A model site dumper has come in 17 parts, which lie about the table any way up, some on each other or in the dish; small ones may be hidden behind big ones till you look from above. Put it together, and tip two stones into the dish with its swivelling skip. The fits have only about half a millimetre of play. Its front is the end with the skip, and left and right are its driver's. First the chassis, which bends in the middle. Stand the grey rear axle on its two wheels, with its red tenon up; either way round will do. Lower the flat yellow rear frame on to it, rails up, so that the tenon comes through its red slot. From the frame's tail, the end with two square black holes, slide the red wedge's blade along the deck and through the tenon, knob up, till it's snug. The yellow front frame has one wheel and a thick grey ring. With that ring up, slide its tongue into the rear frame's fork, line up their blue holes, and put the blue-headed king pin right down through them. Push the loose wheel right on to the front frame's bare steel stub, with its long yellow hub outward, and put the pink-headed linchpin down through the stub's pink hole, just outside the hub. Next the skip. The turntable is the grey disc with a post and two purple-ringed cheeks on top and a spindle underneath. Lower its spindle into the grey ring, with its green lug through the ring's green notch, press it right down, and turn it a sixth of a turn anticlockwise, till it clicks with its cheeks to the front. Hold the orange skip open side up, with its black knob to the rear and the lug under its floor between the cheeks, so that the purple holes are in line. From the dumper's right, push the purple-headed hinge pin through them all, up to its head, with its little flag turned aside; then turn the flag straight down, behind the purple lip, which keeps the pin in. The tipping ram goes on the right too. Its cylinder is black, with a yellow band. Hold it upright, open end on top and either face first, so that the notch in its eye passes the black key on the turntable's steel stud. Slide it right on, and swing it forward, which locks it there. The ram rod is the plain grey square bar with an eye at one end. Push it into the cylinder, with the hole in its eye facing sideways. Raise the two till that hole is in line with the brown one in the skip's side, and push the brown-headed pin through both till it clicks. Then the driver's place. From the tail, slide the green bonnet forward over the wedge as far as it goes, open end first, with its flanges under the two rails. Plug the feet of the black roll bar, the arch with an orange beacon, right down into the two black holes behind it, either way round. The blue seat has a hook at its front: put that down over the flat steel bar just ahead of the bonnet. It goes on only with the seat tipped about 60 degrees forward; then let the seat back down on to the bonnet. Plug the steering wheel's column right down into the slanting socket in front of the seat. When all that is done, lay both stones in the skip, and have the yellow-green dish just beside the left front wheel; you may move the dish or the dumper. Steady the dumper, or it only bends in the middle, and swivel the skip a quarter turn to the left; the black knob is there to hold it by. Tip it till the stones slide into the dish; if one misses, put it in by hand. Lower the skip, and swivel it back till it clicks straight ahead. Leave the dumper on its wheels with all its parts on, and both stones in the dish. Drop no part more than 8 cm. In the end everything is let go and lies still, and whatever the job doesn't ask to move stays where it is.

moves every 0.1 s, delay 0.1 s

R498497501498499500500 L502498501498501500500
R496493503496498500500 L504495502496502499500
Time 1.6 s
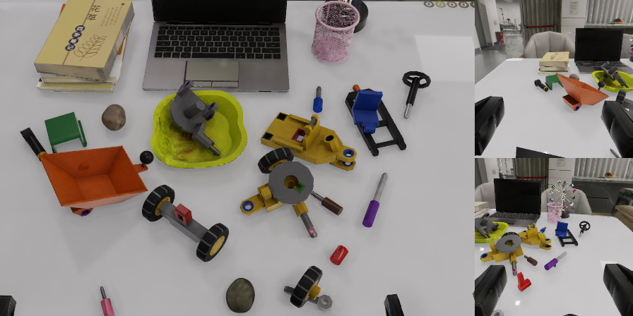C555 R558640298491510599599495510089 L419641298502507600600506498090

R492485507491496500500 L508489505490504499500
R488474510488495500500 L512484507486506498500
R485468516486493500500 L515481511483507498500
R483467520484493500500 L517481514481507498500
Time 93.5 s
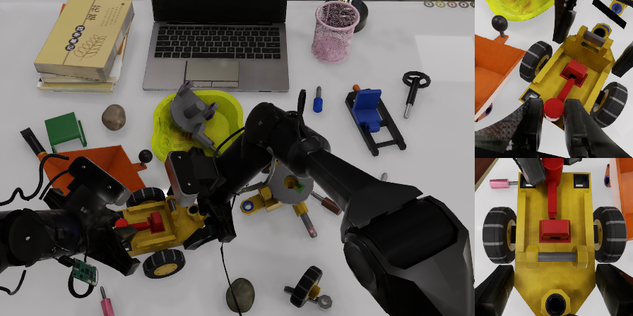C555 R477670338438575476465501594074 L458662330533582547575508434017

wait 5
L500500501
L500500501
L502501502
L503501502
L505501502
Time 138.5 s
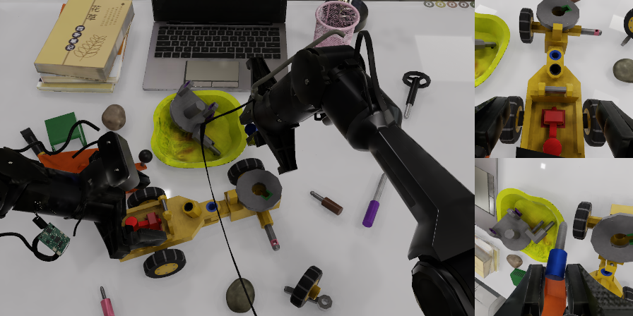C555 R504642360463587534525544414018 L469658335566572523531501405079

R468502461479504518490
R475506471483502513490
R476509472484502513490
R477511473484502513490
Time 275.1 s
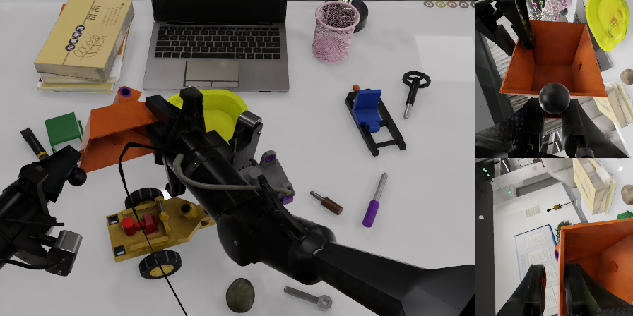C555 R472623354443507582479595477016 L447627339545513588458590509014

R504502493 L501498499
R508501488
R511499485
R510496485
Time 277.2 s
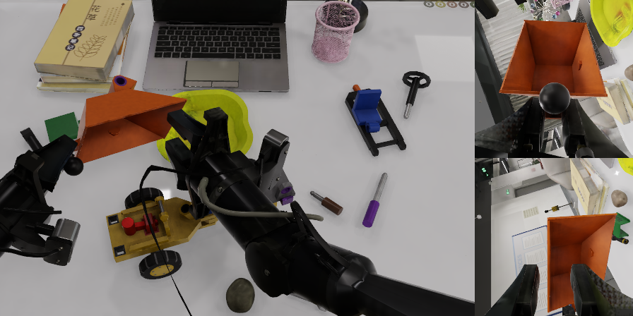C555 R481622346444510582484596478034 L446623342541512590459591506014

R530501516497503481500 L480495535484482486490
R533510514496501479500 L484497531483483485490
R535518513495499477500 L487497528483485484490
R536525510494498477500 L492497522484487484490
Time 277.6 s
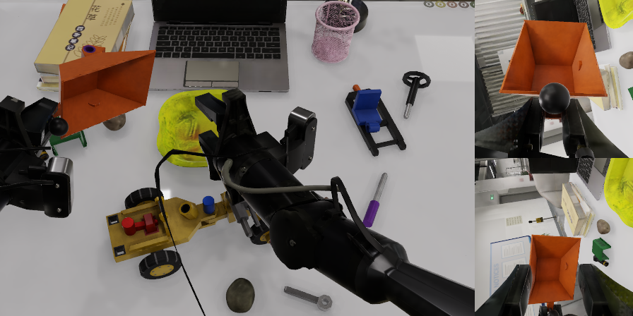C555 R491622350450522584503597476042 L439620353525521594474595486014

R536529508493498477500 L496497518485489485490
R528524505495498482500 L499498512488492489490
R529526503494498482500 L502499510488494489490
R532529501492498482500 L504498509488494488490
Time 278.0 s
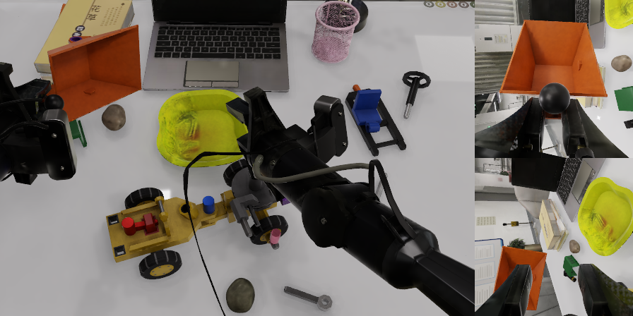C555 R502628353455536582524593472042 L437619358517531593492595470014

R529527500492498483500 L505497507489495489490
R531529498492498483500 L508496505488496488490
R534530497491498482500 L511495504488496487490
R530527496491498485500 L511496502490498490490
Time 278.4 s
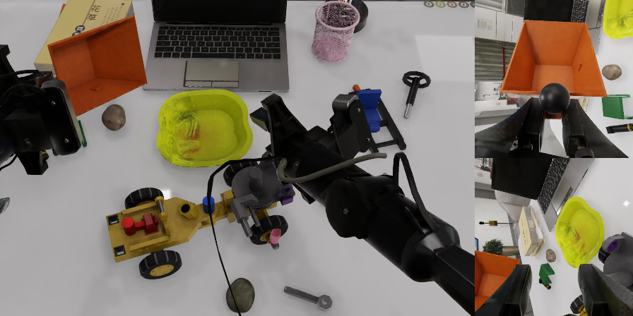C555 R512634354460547579540586468042 L439618361516540590508590458014

R532527494490498485500 L513496500489498489490
R535528492489498485500 L516495499487498488490
R531526492490499487500 L515495499489499489490
R533527490489498487500 L517494496489500489490
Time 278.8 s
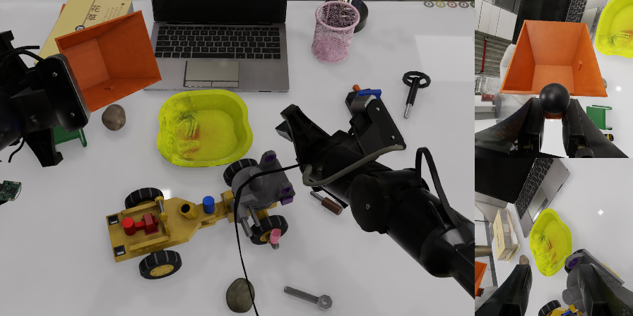C555 R523641353468559574555575464042 L443616362519550585523581447014

R536528487487498486500 L519494494488501489490
R536528486487498486500 L519494493488501490490
R536530483486498487500 L521493491488502489490
R537532481485497487500 L523492489488502489490
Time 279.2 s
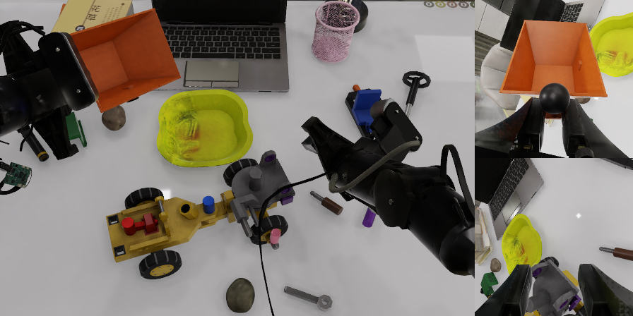C555 R532645350475568569565565460042 L448615361525556579532573439014

R536532480485497488500 L524492488488503489490
R534536478484497489500 L526491486487504489490
R532539476484497490500 L527490483486505489490
R528539477485497491500 L526490482486505490490
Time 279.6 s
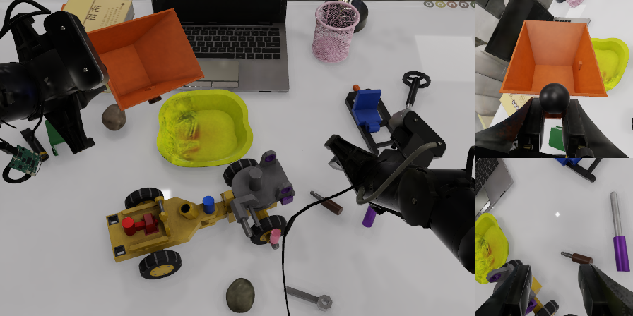C555 R543652346482577561574552457042 L455612359534561572540560431014

R525542476484496493500 L531489478485507489490
R523546475484496494500 L536489474483509487490
R516540478485497496500 L528492477487508490490
R510533480487499499500 L531501476487510490490
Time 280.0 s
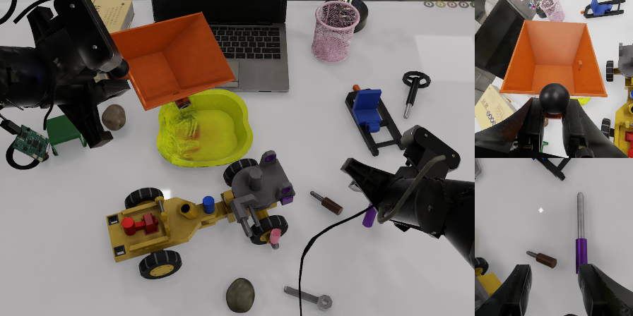C555 R552660342487583554581540458042 L464608355545565562543545422014

R507527483488500500500 L535509476487513489490
R505524485489501501500 L531510479489512491490
R503522487490502501500 L532517479490513490490
R501519488490502502500 L533523479490513489490
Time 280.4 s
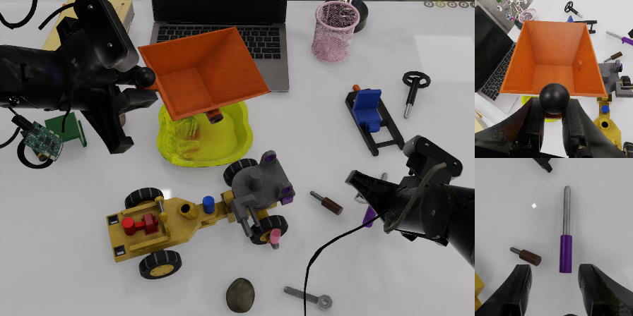C555 R554663340489585551583536458042 L474611351558564550541531414014

R500518488491502502500 L533526480491512489490
R500518488491502502500 L534527480491511487490
R500517489491502502500 L532525481491510487490
R500515490492502502500 L529521481491509487490
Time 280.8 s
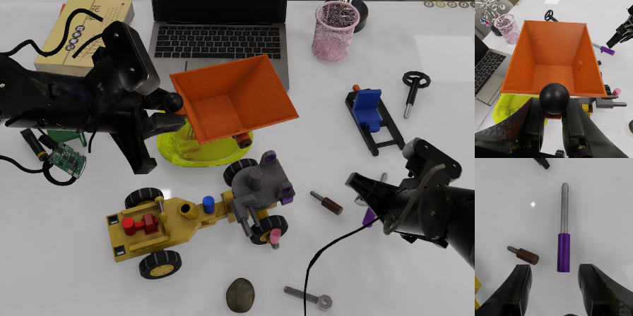C555 R554665339489586550583536457042 L482620348567561542537521409014

R500510492494502502500 L522512482493508490490
R500505495497501501500 L519508482494507491490
R500502497 L518507481494507491490
L518507480494507491490
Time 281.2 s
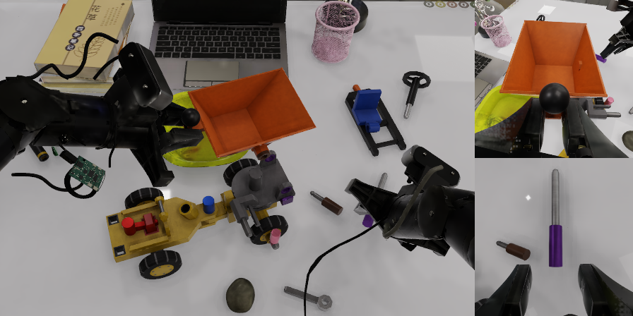C555 R554668337488589545582534454042 L486626348573557538538514408014

L517507480494507491490
L516504480494508492490
L516501479494508493490
L516500479494508493490
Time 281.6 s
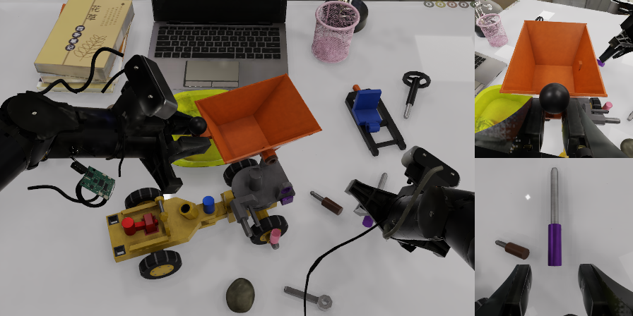C555 R554668337488589545582534454042 L488630348575554538539510409014

L515501478494508493490
L515501478494508492490
L514499478495509493490
L513495478496509494490
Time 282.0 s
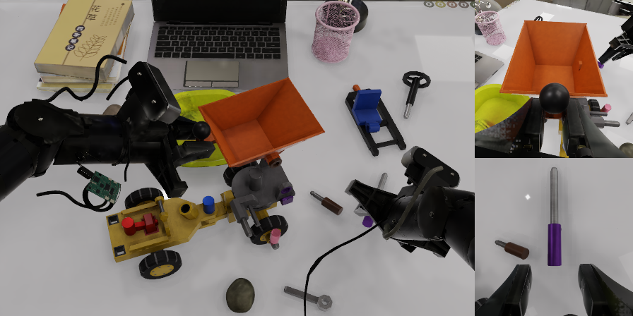C555 R554668337488589545582534454042 L490633348576553538541506409014

L512492478497509495490
L512492478496509495490
L512492477496510495490
L512491477496510495490
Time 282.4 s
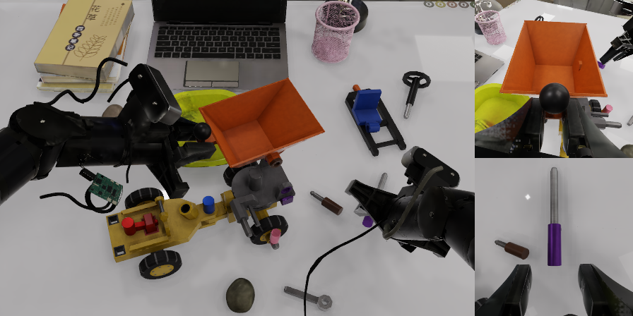C555 R554668337488589545582534454042 L490633348576552538541506409014

L511492478497509495490
L510494480497508496490
L507494484498507497490
L504495489498505498490
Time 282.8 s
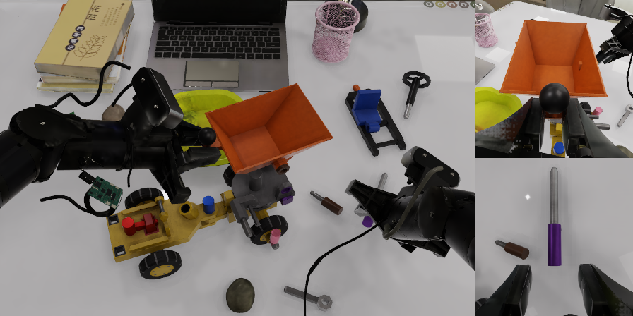C555 R554668337488589545582534454042 L492632345579551534537503407014

L502497494499503499490
L501498498
hold
hold
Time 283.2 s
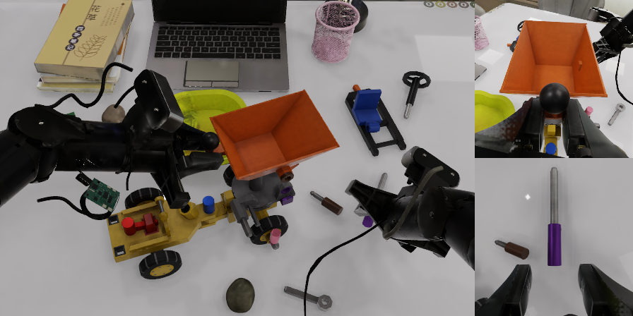C555 R554668337488589545582534454042 L493632342581550530534502406014

hold
R500504502499500501500
R500508504
R499516507498499502500
R499521510
R498520512
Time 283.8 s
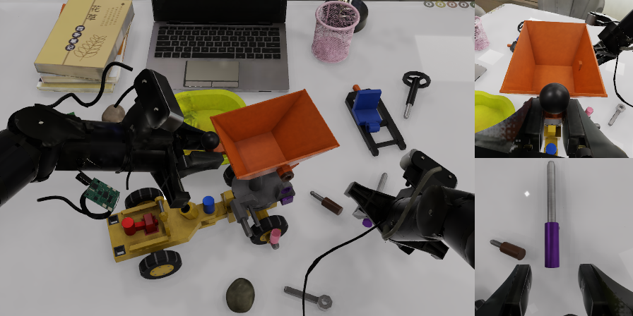C555 R554671337487590542581534453042 L493631342581550530534502406014

R498516513501500501500
R499510510
R499505508
R499500507
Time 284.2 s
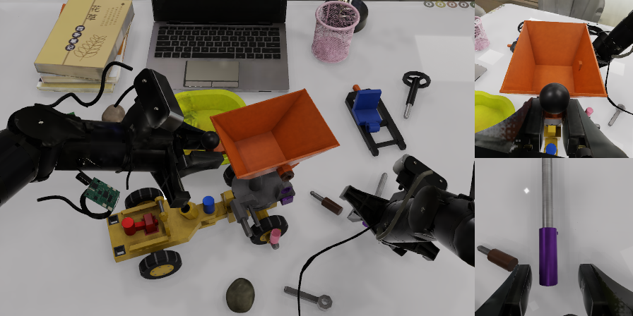C555 R553677339485590541581535453042 L493631342581550530534502406014

R500499506
R500499505501500499460
R500500504501500499460
R499499505501500500474
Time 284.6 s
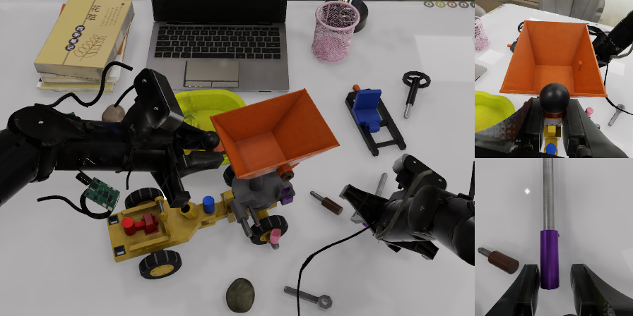C555 R553677340485590541581535452022 L493631342581550530534502406014

R499499504501499499484
R499499503501499499484
R499499501501499500484
hold
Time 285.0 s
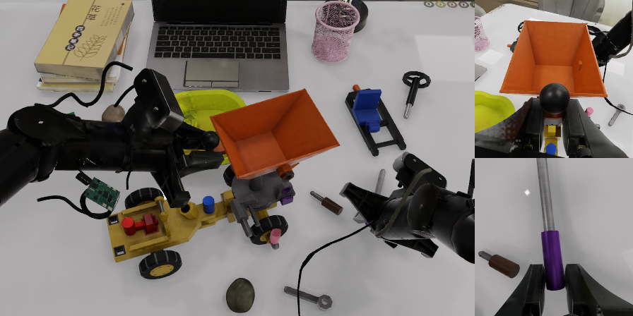C555 R554677340486590542581535452017 L493631342581550530534502406014

hold
R499490500
R499480500
R499474499
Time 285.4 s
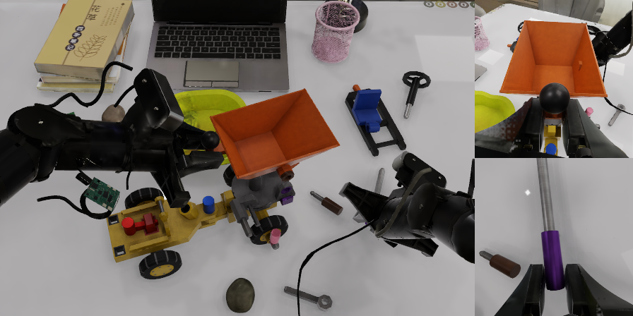C555 R553677341486590542581535453017 L493631342581550530534502406014

R500471498
R500480498
R500488497
R500494498
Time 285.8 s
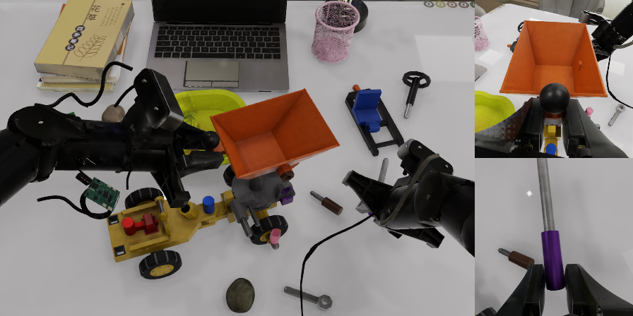C555 R553670341485589543581536453017 L493631342581550530534502406014

R500496498
R500496499
R500496499
R500497499
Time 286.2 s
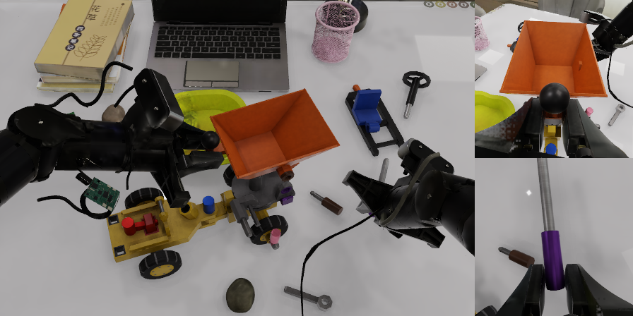C555 R553669341485590542581535453017 L493631342581550530534502406014

R500498499
hold
hold
hold
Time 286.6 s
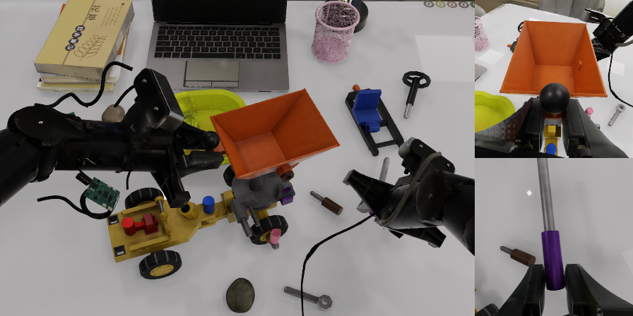C555 R553669340485589542581536453017 L493631342581550530534502406014

hold
R501498497499498498490
R501496495498496497490
R503490489497491494490
R504486484496487491490
R507483478495483488490
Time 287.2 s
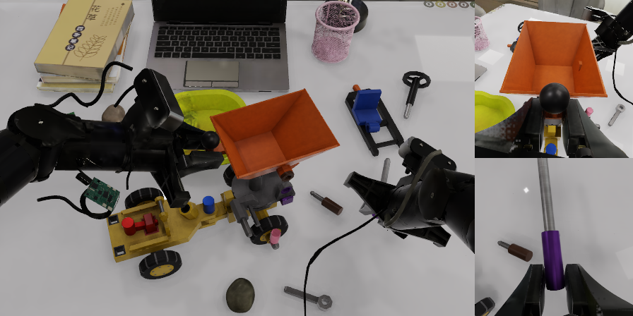C555 R554667338487591540584531457017 L493631342581550530534502406014

R510482475494481487490
R512481472493481486490
R513481470493481485490
R509482467494482484490
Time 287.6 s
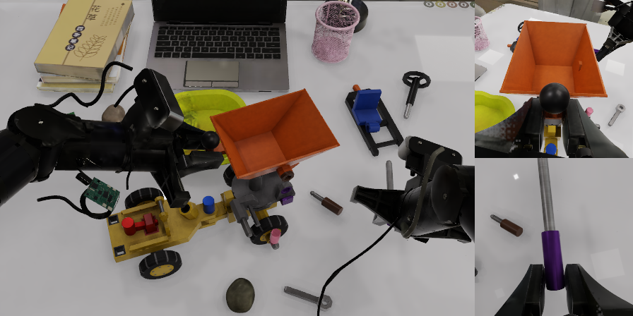C555 R557659331492594533595517473017 L493631342581550530534502406014

R504483465495482483490
R498485463497483482490
R495489460498483482490
R496491460500485482490
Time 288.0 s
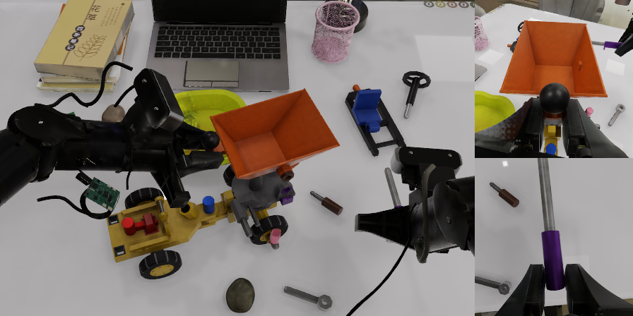C555 R557651321502595532600500494017 L493631342581550530534502406014

R499491463502486482490
R503492469504487482490
R506493474506488481490
R502500487506491482490
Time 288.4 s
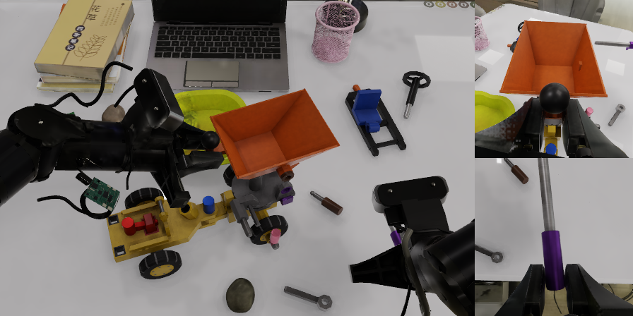C555 R554645309511591540598484510017 L493631342581550530534502406014

R496507499506493483490
R486516511506495486490
R479523517505496487490
R482522518504498489490
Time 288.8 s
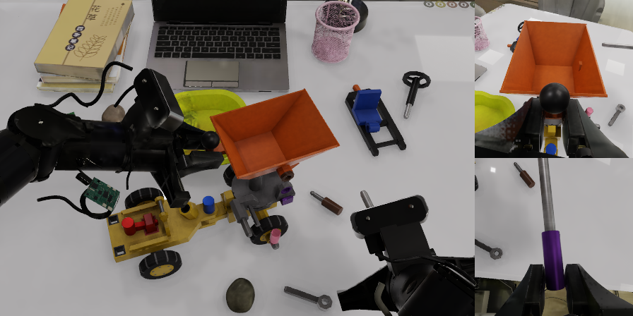C555 R549645307516585550595472517017 L493631342581550530534502406014

R480524517503497490490
R480523514504496490490
R480522512504495490490
R489518510503497491490
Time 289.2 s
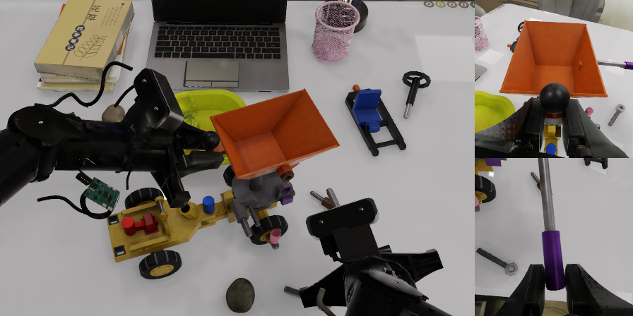C555 R540651311517582554593468519017 L493631342581550530534502406014

R493515508502497491490
R496514506502497491490
R496514505502497491490
R498513505502498491490
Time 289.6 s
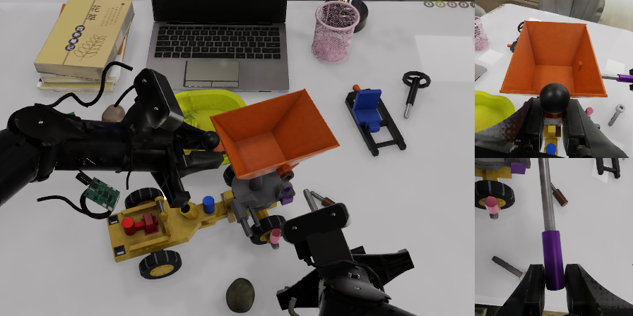C555 R534654313515581557592467521017 L493631342581550530534502406014

R500512504502498491490
R502511504501498491490
R503510504501498491490
R503510504502498490490
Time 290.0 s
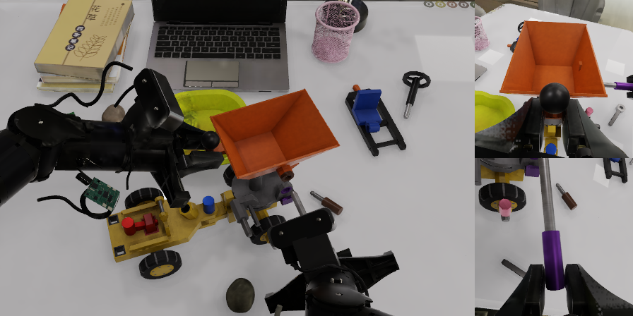C555 R530656313514580559592467523017 L493631342581550530534502406014

R503509504502498491490
R505508503502499491490
R508507503501499491490
R510506503501500491490
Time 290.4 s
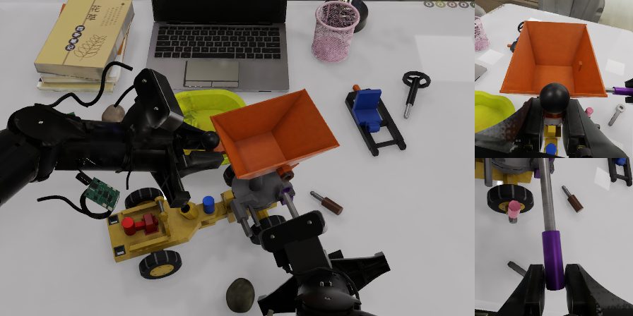C555 R528657313513579560591467524017 L493631342581550530534502406014

R511506503501500491490
R511506503501500490490
R511506503501500490490
R511504503501500492490
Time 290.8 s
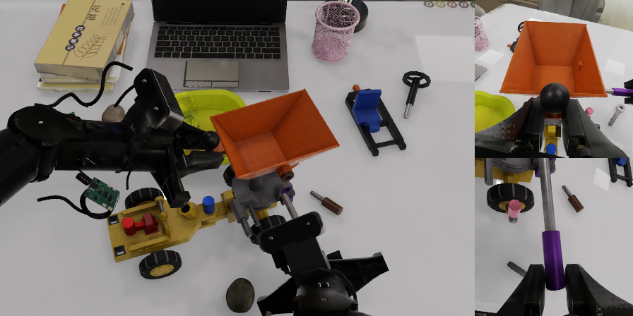C555 R528658314514579560590465524017 L493631342581550530534502406014

R509501501500501495490
R506500501500501497490
R503500500
hold
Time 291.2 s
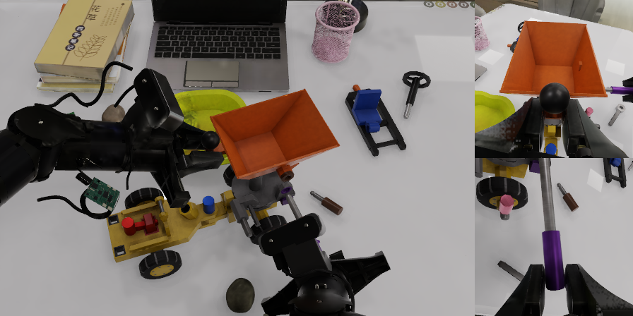C555 R530659314518578560589460524017 L493631342581550530534502406014

hold
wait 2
L500502499501500500490
L501503498503500501490
L501506498505500501490
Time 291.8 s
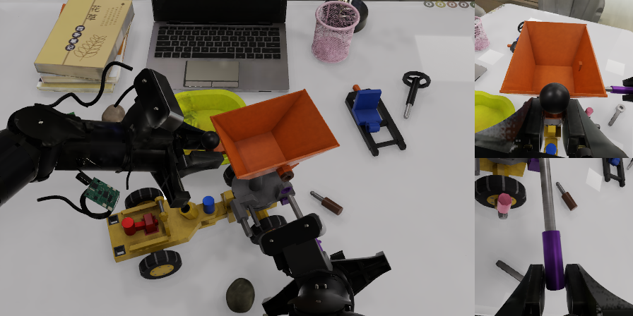C555 R530659314519578560588460524017 L493631342581550530534502406014

L502508497507499502490
L502507497507499501490
L502506497506499501490
L502505497506499501490
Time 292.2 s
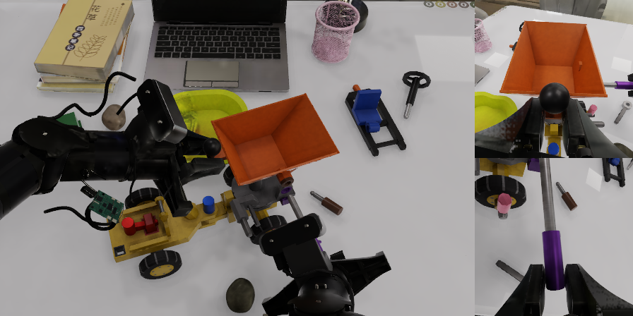C555 R530659314519578560588460524017 L493634342580550533534508406014

L502504497505500501490
L502503497504500501490
L501502497
L501502497
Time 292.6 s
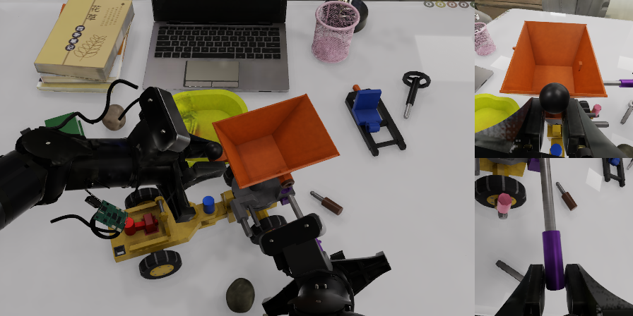C555 R530659314519578560588460524017 L494635342580549536535513407014

L501501497
L501501497
L500501497
hold
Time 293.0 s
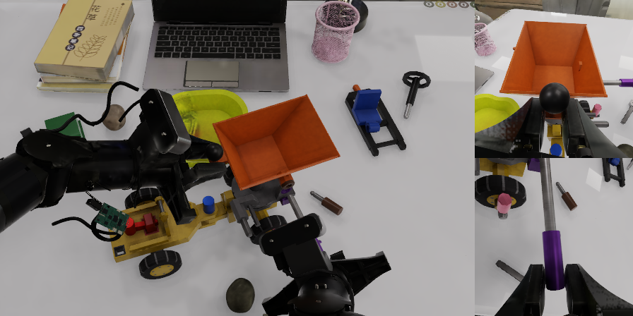C555 R530659314519578560588460524017 L494635341579548537535514407014

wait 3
L501501500
hold
L501503500
L500505500
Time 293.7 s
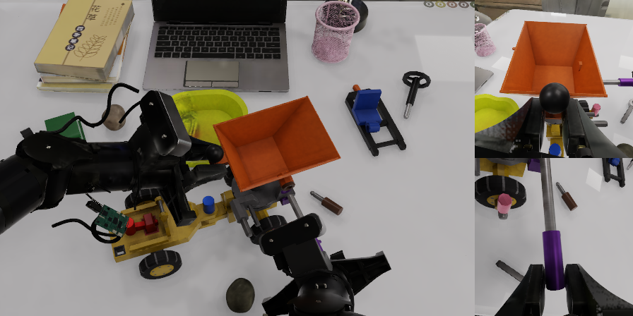C555 R530659314519578560588460524017 L494635341579548537534514407014

L500506500
L501506499499500500490
L501505499497501500490
L501505500496501499490
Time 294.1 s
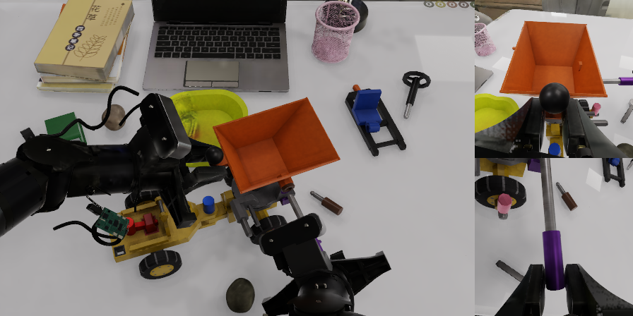C555 R530659314519578560588460524017 L494636341580548537535514407014

L500505502493501498490
L500505503491501498490
L500506504491501498490
L498506505491501498490
